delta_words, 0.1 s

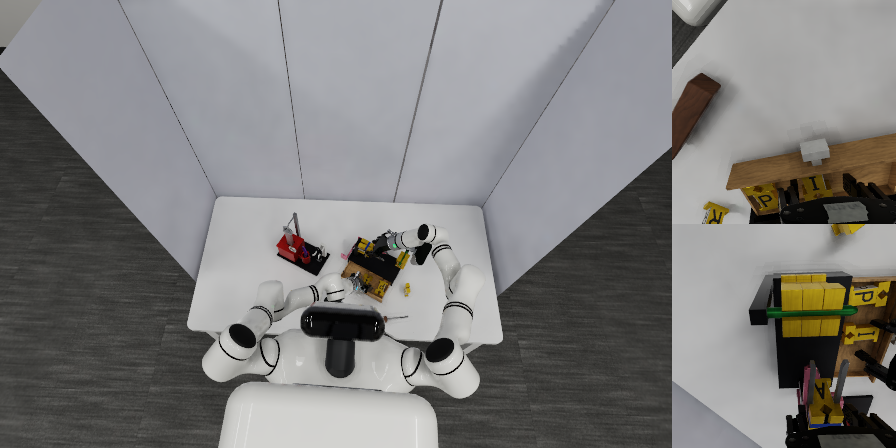R 138 1311 623, -47 84 26, -50 -1 -87, 50. L 105 1422 526, 34 85 39, -75 0 66, 57. Camera 1458, 0 88 48, 100 0 0

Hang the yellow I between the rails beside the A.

R right 9 up 17 near 5 tipaway 0 open 1 L right 9 down 9 away 2 cw 1 open 1
